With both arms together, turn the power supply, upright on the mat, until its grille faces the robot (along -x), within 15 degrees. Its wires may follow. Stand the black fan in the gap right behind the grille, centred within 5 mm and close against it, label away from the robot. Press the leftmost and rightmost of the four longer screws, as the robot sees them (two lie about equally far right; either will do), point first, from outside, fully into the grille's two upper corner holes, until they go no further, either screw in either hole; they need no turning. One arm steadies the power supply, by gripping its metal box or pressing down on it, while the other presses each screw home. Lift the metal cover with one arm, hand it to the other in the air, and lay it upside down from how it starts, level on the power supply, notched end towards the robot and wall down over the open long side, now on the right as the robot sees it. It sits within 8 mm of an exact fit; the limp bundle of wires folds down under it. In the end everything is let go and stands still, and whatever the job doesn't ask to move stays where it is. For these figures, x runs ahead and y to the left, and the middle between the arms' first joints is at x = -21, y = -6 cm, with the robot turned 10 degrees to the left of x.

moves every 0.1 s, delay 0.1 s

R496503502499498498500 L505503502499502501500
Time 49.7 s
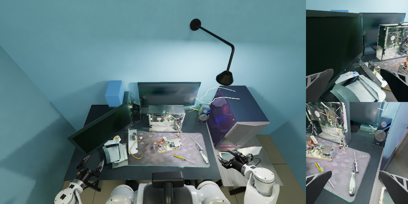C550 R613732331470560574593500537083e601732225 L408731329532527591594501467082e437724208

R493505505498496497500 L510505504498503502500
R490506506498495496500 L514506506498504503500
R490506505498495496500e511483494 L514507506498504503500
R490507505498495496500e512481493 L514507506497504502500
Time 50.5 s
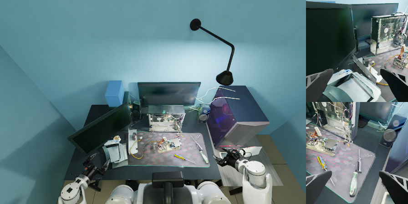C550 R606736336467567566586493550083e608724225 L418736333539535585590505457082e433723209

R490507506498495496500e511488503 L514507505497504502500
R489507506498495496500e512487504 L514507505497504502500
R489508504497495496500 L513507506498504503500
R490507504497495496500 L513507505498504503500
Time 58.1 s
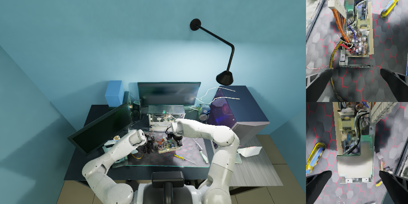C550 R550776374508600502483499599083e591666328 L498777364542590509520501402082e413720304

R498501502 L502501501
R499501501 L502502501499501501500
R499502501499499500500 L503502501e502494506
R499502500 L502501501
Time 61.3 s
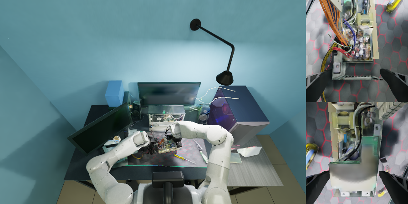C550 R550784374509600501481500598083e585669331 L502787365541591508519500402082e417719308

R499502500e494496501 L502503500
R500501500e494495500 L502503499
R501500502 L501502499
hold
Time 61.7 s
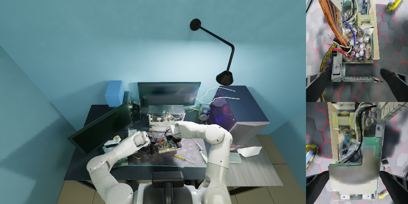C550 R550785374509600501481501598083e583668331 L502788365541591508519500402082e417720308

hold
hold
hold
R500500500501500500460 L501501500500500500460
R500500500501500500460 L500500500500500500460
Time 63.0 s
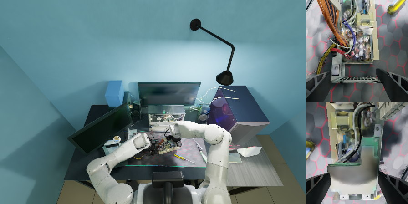C550 R549785376508600503469500595068e582668331 L503788361540591513530500405067e416722305

R493499509500487500490 L502499488500487500490
R493499507500488500490 L500499488500489501490
R492499508500488500490 L501499489501488501490
R492499509500486500490 L503499488501487501490
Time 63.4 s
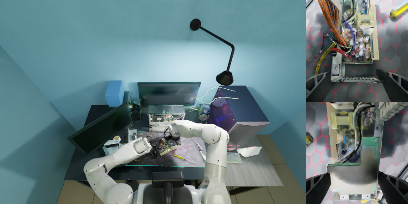C550 R547785379508600504452500588068e578668332 L504788356538590519548499412068e414720304

R493500507500489500490 L502499491501489501490
R493500506500489500490 L504499491500489500490
R492500507500487500490 L507499489500487500490e505510498
R493500507500488500490e488498501 L506499491500488500490e504503502
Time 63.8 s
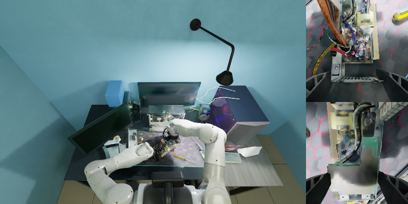C550 R543785382507600505437500578068e575668333 L506788351533591526563499422067e415723302

R492500507500488500490e487498501 L506499492501488500490
R491499507501486499490 L508499491501486500490
R493499506501489499490 L507499492500489500490
R492500505500489500490 L507498493500489500490e507500508
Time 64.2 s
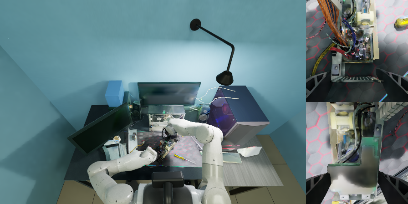C550 R540785384506600507424500565068e571667333 L508788348528591531575500434067e418726303

R491500505500487500490 L508498493501487500490e509501510
R491500506500489500490 L507499494501489500490
R492500504500490500490 L507499495501490500490
R493500504500490500490 L508498496500490500490
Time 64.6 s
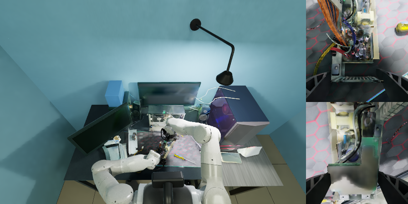C550 R536785386504600507414500552068e568668334 L511788345522591536585500448067e422729305

R493500503500490499490 L508498496500490500490
R493499504501491499490 L506499497501492500490
R494500503501493500490 L506499498501493500490e509500508
R495500503500493500490 L506498498501493500490e509497511
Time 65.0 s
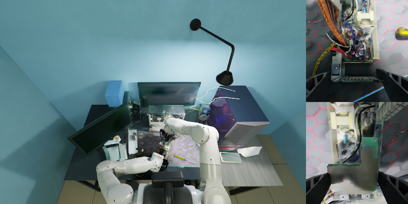C550 R533785386503600508408500539068e566668334 L514788342517591538592500460067e427732307

R495500503500494500490e490498499 L506498499500494500490
R495499503500494500490e489497499 L505499500501494500490
R497499503501495499490 L505499500501495500490
R496499502501495500490 L504498500501495500490e506493511
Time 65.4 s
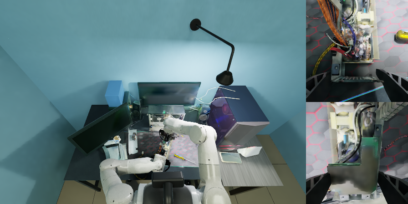C550 R531785387503600508405500533068e564668334 L515788341514591540594500467067e430731309

R497499502500496500490 L503498500500496500490e504489514
R497499502500497500490 L503498501500497500490
R497499503501496500490 L503499501501497500490
R497500502501496500490 L502500500501496500490
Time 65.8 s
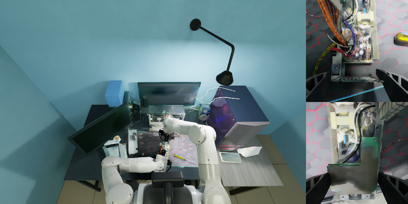C550 R530785387502600508404500528068e563668334 L516788341511591540596500472067e433729313

R497500501500497500490 L503499500500497500490e504488512
R498500501500497500490 L503499500500497500490e504484516
R498499502501497500490e492497499 L502499502501497500490
R498499502500497500490e491497499 L502499501
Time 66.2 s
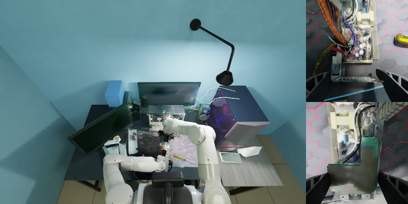C550 R529785387502600508403500523068e562668334 L517788340510591540597500476067e435727316

R498499502500497499490 L503499501501497499490e505490510
R498500502500497499490 L503499501501497500490e506486513
R498500502501497500490 L503499502501497500490
R498500502 L503499501500497500490
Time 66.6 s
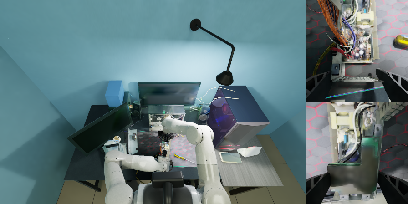C550 R528785387502600508402500519068e559667334 L518788340508591541598500480067e437723319

R498500501500497500490 L503499500e507488511
R498500501 L502499500500497500490e507483513
R498500502
R499500502
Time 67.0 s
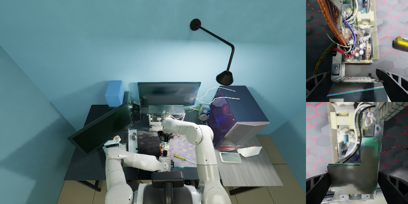C550 R528785387501600508401500516068e559667334 L519788340507591541599500483067e439720322

hold
hold
hold
hold
